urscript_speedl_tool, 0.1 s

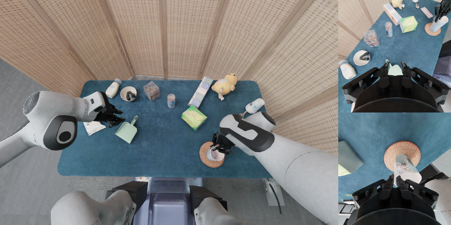R 248 767 102, -41 88 -23, 47 -1 -88, 7. L -252 606 237, 41 88 22, 46 0 -89, 35. Camera 869, -1 92 39, 100 1 0

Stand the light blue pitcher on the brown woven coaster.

speedl(in_tool([0.000, 0.000, 0.000, 0.00, 0.00, 0.00]), a=5) # right
rq_move(254) # right
speedl(in_tool([-0.007, -0.003, -0.011, 0.00, 0.00, 0.00]), a=5) # left
rq_move(149) # left
